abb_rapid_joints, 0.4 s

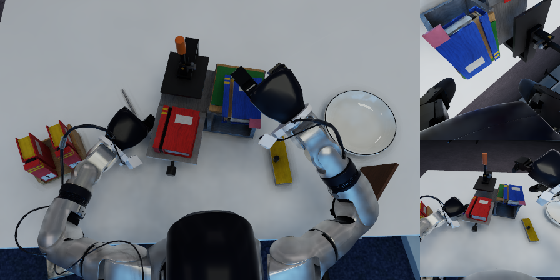R joints -42 -60 17 -20 -32 -3 12, 348 -93 232, 63 28 -73, 32 76 57, 80, tips -18 35 130, -20 127 128, -49 43 59. L joints -27 57 -37 7 57 -16 18, 352 177 17, 47 2 -88, 48 -85 24, 27, tips 7 64 126, 9 100 133, 46 40 57. Camera 1 0 849, 36 -1 -93, -2 -100 0
T_ROB_R: MoveAbsJ [-42.3,-59.7,17.2,-20.0,-31.9,-3.3,11.5], vmax, fine, tool0;
T_ROB_R: g_MoveTo 79.8;
T_ROB_R: Set_thumb [-17.7,35.3,130.0];
T_ROB_R: Set_index [-20.2,127.0,128.1];
T_ROB_R: Set_middle [-49.1,43.1,59.4];
T_ROB_L: MoveAbsJ [-26.5,57.3,-36.7,7.1,57.2,-15.6,18.4], vmax, fine, tool0;
T_ROB_L: g_MoveTo 27.1;
T_ROB_L: Set_thumb [7.2,64.3,126.1];
T_ROB_L: Set_index [8.7,99.5,133.2];
T_ROB_L: Set_middle [45.7,40.0,57.4];

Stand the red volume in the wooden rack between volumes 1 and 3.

T_ROB_R: MoveAbsJ [-54.5,-51.2,26.5,-17.8,-32.7,-1.7,21.6], vmax, fine, tool0;
T_ROB_R: g_MoveTo 97.0;
T_ROB_R: Set_thumb [-18.5,30.0,129.0];
T_ROB_R: Set_index [-21.2,131.6,127.4];
T_ROB_L: MoveAbsJ [-24.1,62.0,-33.7,-0.7,53.4,-15.1,14.2], vmax, fine, tool0;
T_ROB_L: g_MoveTo 34.4;
T_ROB_L: Set_thumb [7.3,64.1,126.2];
T_ROB_L: Set_index [8.5,98.9,133.0];
